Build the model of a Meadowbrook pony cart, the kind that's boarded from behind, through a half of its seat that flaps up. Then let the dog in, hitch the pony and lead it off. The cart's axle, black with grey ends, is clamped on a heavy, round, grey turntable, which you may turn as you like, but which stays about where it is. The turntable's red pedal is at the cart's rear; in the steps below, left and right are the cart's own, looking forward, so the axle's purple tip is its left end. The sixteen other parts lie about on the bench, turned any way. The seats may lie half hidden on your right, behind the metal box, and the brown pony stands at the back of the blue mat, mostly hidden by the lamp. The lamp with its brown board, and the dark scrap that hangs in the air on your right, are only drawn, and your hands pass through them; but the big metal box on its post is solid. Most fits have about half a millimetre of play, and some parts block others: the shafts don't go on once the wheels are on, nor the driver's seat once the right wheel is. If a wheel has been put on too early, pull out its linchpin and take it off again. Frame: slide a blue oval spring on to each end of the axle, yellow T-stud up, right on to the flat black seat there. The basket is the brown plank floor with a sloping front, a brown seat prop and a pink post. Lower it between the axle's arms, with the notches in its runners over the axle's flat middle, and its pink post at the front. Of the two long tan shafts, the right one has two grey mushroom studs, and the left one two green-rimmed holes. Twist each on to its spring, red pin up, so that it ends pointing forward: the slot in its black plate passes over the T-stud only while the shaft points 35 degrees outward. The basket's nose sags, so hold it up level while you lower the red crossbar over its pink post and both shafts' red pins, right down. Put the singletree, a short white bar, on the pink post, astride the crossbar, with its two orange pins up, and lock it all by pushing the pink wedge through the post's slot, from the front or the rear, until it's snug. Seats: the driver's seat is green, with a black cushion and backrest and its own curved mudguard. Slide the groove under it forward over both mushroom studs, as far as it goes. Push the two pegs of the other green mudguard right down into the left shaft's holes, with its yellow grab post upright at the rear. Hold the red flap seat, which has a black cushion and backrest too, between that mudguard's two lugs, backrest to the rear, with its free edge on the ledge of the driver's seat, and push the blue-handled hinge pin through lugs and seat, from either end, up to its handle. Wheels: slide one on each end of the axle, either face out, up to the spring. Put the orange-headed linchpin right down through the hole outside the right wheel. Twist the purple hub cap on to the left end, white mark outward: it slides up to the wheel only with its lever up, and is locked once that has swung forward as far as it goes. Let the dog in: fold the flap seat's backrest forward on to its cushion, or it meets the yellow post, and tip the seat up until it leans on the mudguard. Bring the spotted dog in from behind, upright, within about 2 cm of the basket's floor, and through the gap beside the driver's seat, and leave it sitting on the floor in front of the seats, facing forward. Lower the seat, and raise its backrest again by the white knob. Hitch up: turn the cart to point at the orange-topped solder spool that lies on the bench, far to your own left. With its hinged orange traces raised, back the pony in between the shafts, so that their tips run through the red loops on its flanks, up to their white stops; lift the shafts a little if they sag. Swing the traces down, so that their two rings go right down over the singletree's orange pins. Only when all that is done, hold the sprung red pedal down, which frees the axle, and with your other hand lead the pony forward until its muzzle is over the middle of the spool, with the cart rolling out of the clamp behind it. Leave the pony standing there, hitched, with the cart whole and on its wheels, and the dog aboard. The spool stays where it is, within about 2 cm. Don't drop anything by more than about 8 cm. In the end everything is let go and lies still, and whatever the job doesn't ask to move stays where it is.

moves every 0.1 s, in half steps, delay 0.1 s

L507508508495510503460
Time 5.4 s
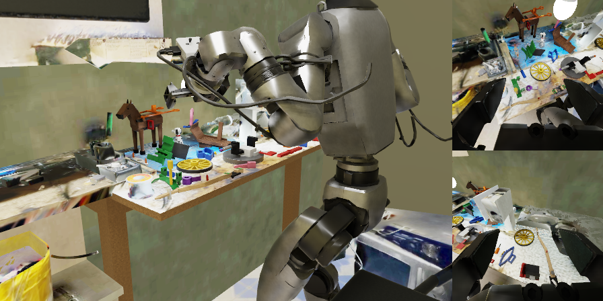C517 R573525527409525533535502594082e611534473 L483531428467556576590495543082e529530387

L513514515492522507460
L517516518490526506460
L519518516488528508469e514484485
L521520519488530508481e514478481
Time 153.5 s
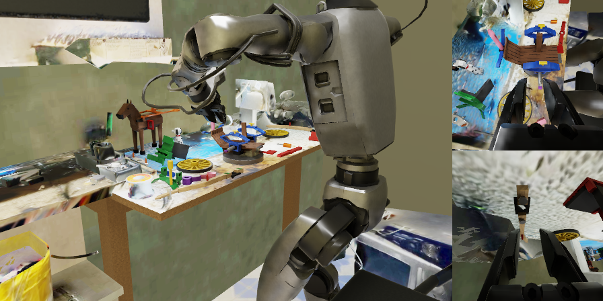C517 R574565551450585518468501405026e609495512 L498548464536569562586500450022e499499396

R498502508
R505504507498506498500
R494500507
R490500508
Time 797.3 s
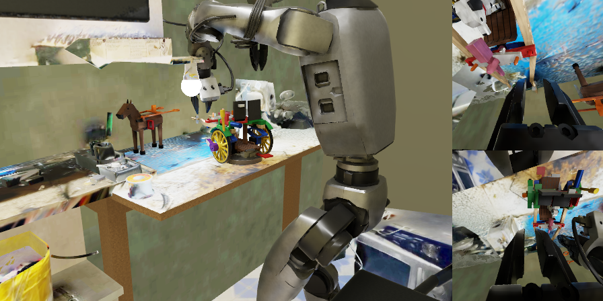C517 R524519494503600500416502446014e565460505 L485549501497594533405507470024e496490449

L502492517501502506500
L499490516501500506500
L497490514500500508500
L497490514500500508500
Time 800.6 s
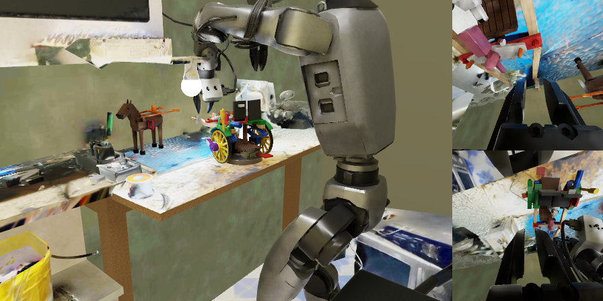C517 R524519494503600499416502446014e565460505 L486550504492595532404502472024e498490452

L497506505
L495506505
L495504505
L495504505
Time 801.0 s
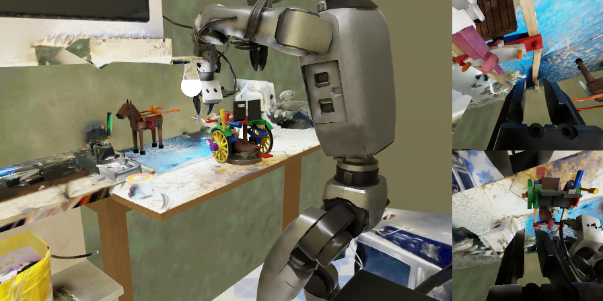C517 R524519494503600499416502446014e565460505 L486552505492595532404502472024e498491453

L496504507
L497506505500498502500
L495506505
L495502503
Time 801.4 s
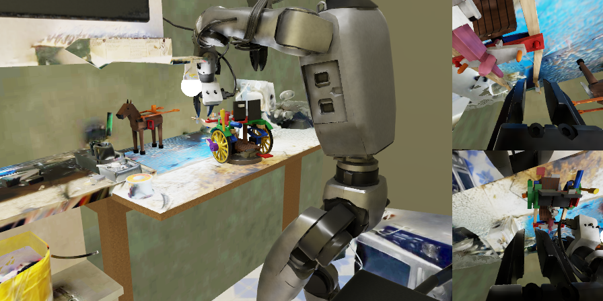C517 R524519494503600499416502446014e565460505 L486553505492595531404501471024e499492454

L495500503
L497498503
L497498503
hold
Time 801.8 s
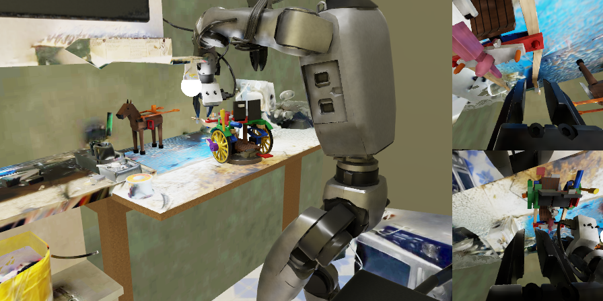C517 R524519494503600499416502446014e565460505 L486553505492595531404501471024e499493454

hold
hold
hold
L498502502
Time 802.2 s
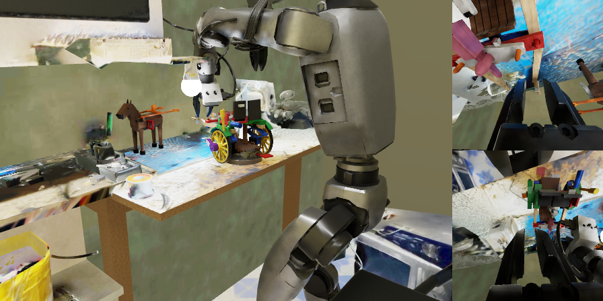C517 R524519494503600499416502446014e565460505 L486553506491595531404501471024e499493454

L498506502
L498508502
L500510502
L499508504
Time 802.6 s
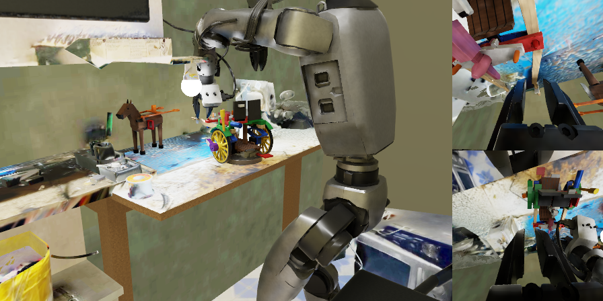C517 R524519494503600499416502446014e565460505 L486554506491595531404501471024e499493455

L499508504
L498504502
L498506502
L498506502
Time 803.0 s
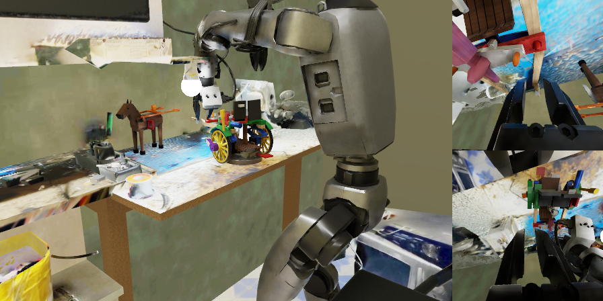C517 R524519494503600499416502446014e565460505 L486555506492595531404501471024e500494455

L498508502
L498508502
L497508503
L497508503
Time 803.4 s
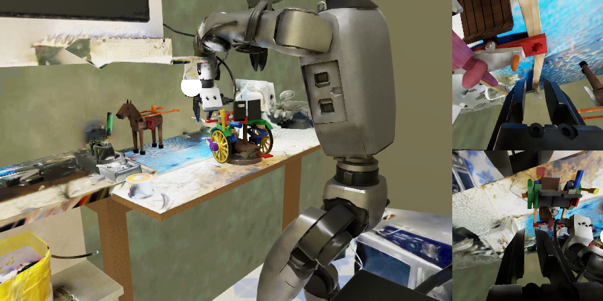C517 R524519494503600499416502446014e565460505 L486557506492595531404501471024e500495456

L497506503
L498504502
L498502502
hold
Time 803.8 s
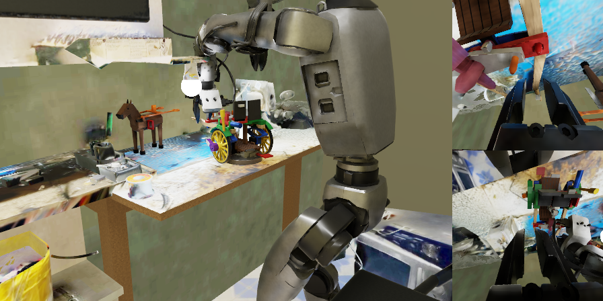C517 R524519494503600499416502446014e565460505 L486558507491595531404501471024e501496456

hold
hold
hold
L500502500500500500486
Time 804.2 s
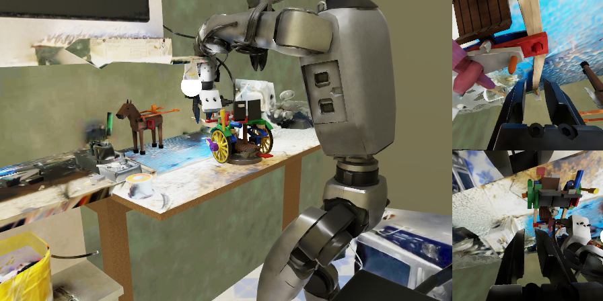C517 R524519494503600499416502446014e565460505 L485558507491595531404501471024e501496456

L500500500500500500486
L500500500500500500492
hold
hold
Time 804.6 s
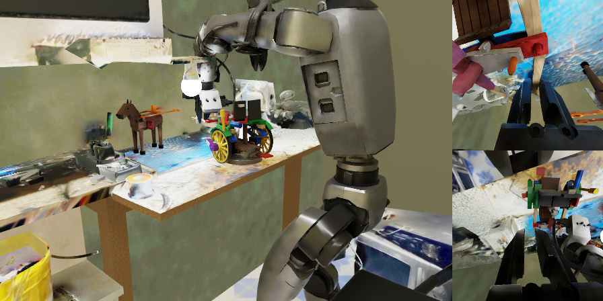C517 R524519494503600499416502446014e565460505 L485558507491595531404501471010e500496456

hold
L492500488500490500500
L486500479498482500500
L489500477497478497500
L489500477497478497500
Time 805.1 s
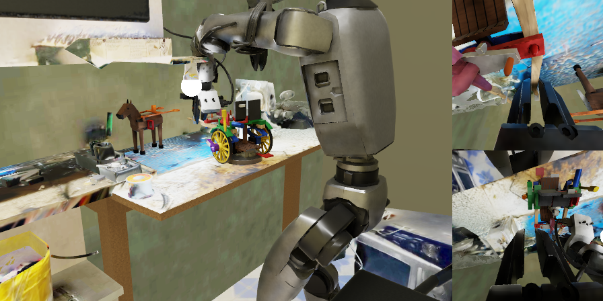C517 R524519494503600499416502446014e565460505 L483558504488595530407500463010e499496454

L487500473495476495500
L487500473497478495500
L491500476497478495500
L489500473497476495500
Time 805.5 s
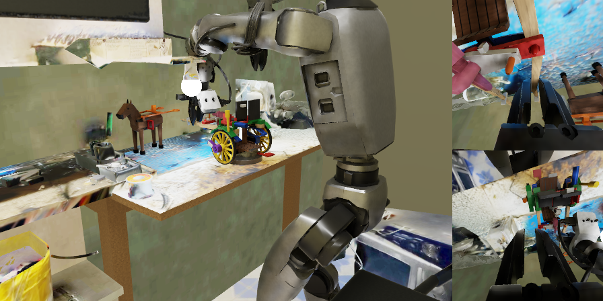C517 R524519494503600499416502446014e565460505 L480558500486595526412500452010e497496451

L491500476497478495500
L491500474497478495500
L493500474497476495500
L493498474497478495500
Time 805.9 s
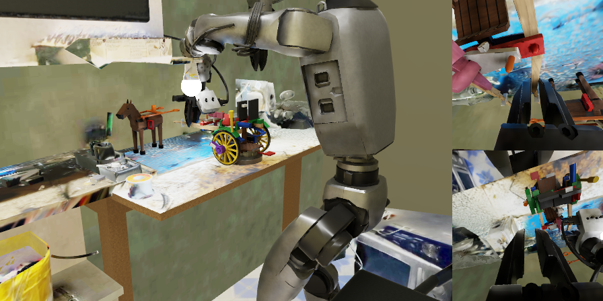C517 R524519494503600499416502446014e565460505 L477558495484596521421500439010e494496447

L495498474497478495500
L496498472497476495500
L497498475499478496500
L499500475499476494500
